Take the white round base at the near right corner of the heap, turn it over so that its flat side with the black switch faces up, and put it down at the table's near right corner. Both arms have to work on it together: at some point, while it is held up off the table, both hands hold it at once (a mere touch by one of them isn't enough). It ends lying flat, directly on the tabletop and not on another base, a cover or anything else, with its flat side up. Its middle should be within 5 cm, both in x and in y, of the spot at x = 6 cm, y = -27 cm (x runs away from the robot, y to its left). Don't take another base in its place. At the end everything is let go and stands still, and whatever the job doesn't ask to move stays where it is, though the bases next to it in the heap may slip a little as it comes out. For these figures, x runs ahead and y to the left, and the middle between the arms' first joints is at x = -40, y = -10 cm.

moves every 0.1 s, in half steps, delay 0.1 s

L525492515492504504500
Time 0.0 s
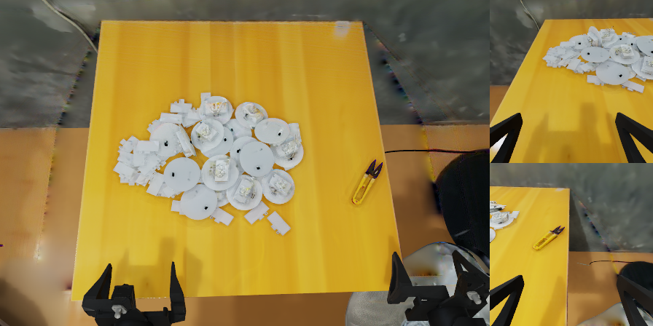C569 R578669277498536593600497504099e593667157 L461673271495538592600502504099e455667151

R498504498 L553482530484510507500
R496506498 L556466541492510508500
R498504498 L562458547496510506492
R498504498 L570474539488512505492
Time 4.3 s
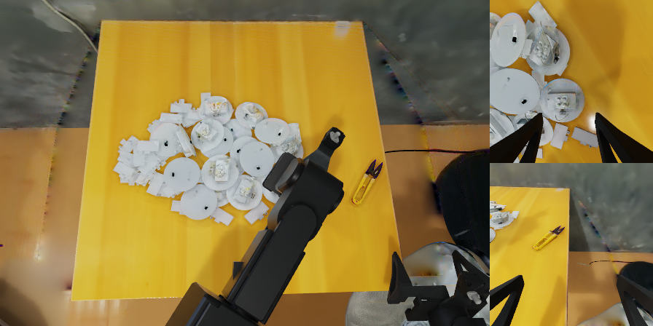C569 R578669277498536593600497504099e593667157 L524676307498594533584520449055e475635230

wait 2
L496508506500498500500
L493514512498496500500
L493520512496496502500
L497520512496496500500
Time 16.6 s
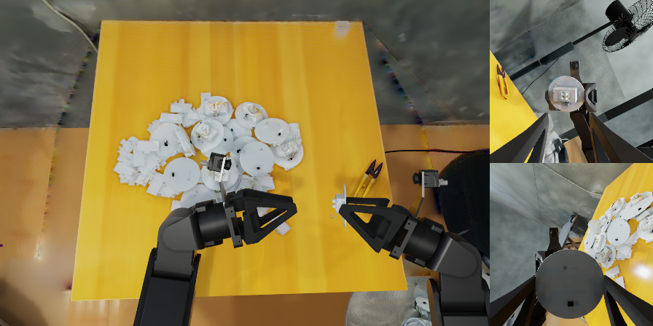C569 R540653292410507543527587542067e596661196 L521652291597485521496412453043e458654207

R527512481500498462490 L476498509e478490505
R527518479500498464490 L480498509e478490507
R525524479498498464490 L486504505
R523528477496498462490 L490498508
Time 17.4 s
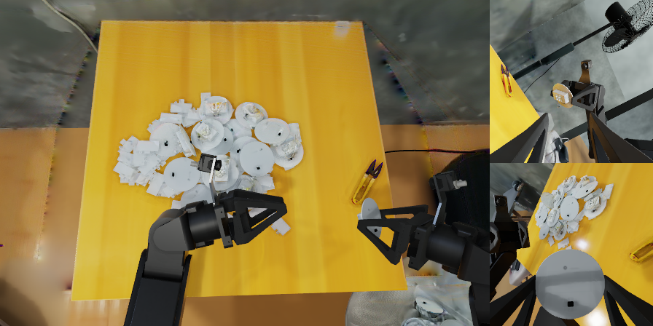C569 R553660288428554543569561540067e611655196 L518652291597485521497412453043e455654207

R513538475496498464490 L496494506
R513538477496498464490 L500494504
R511540476496496464490e528482507 L500496502
R509542478496496462490e528480511
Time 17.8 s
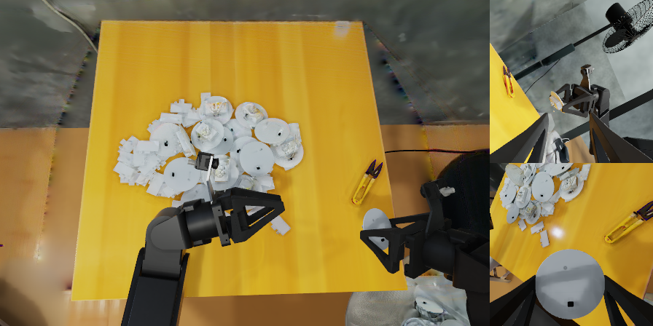C569 R557666285445572542583541538067e614653196 L517652292597485522497412453043e454653207

R511544480496496460490 Le490494506
R503534486498498464490 Le490494506
R501536488498498464490
R499542488498496466490e505484524
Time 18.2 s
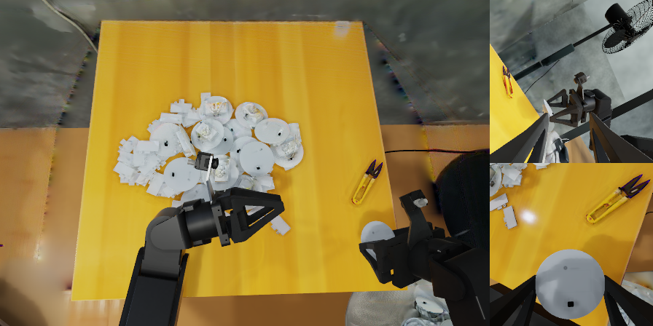C569 R560675282468586540591517537067e618650198 L517652292596485522497412453043e453653208

R496526494497496480490e509482520
R502526496499498486490
R508530500499502488490
R504538494496500490490
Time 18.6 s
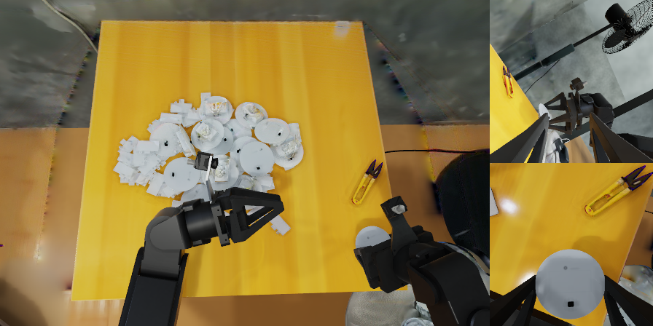C569 R560679281480589540592504538067e618648201 L517652292596485522497412453043e453652208

R502536494494500490490
R500526494496500494490e506490510
R500524494e510488510
R502520496
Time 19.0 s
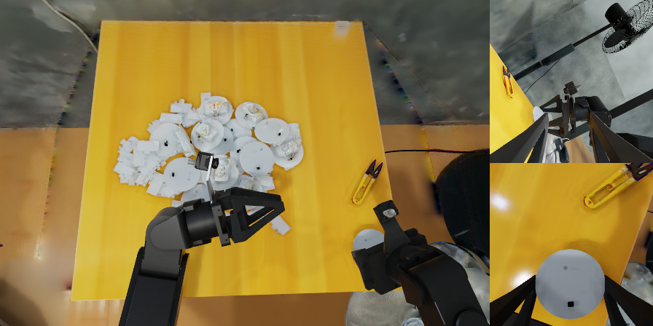C569 R560683281484590540592499538067e618648202 L517652292597485521497412453043e453652208

R504522498
R500526496
R498526494494502500490
R498522492494502500490
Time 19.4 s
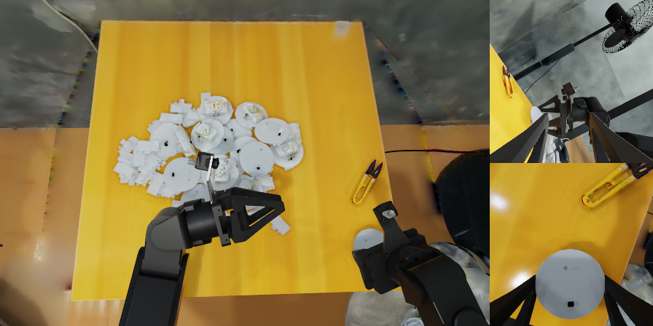C569 R561685281485590541592498538067e619647202 L517652292597485521497412453043e453652208

R496518492
R496516492
R496516492
R496516492
R496516492e502498502
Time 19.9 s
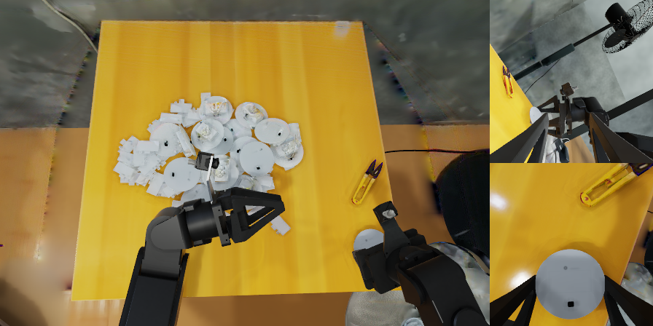C569 R562686281486590540593498538067e619647202 L517652292597485521497412453043e453652208

R496510496e502496504
R498506496
hold
hold
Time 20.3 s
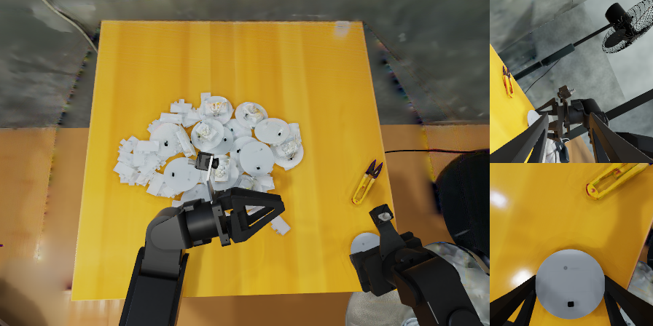C569 R561688280486591538592499538067e619647203 L517652292597485521497412453043e453652208

hold
hold
hold
hold
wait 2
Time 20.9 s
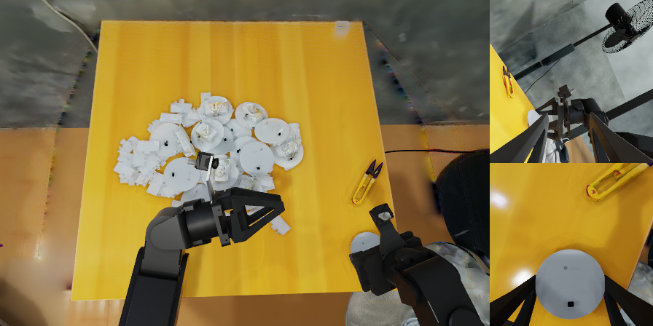C569 R561688280485591539592499538067e619647203 L517652292597485521497412453043e453652208

hold
R500500500500500500531
R500500500500500500531
R500500500500500500523
R500500500500500500505
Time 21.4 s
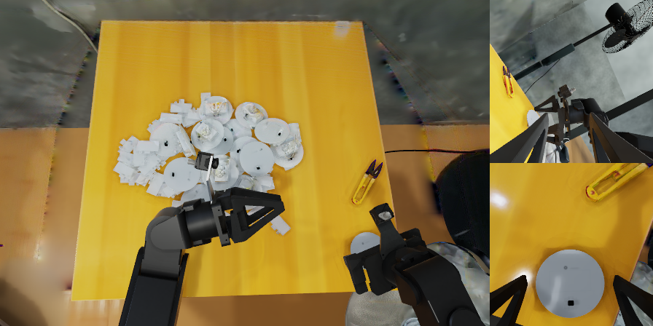C569 R561687280485591539593499538094e619647203 L517652292597485521497412453043e453652208

hold
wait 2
R502492496
R502482494
R505460488506498502500
